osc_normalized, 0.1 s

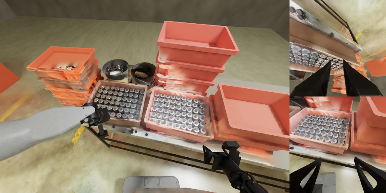R 282 -276 166, 80 -3 -60, -3 -100 1, 89. L 440 302 163, 34 14 -93, -39 92 0, 33. Base. Camera 159 60 743, 60 0 -80, 0 -100 0

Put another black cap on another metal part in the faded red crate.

[0.000, 0.000, 0.000, 0.000, 0.000, 0.000, -0.98, -0.038, -0.038, -0.009, -0.006, -0.002, -0.109, 0.26, 0.000, 0.000, 0.000]
